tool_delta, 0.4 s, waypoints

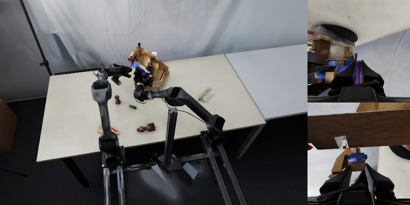R -104 989 1065, -11 0 99, -1 100 0, 36. L -168 1018 1114, 65 43 63, -70 -1 72, 11. Camera 1146, 0 78 63, 100 0 0

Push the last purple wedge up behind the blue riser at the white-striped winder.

R508499511500506500488 L500500500500500500489
